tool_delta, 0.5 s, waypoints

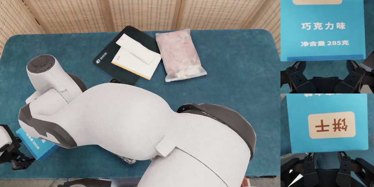R -311 751 193, -15 98 -16, -66 3 75, 44. L -444 755 62, 17 97 15, 67 0 -74, 85. Camera 847, -2 94 35, 100 2 0

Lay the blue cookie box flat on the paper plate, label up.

R421406462486497553501 L620518515486504554500
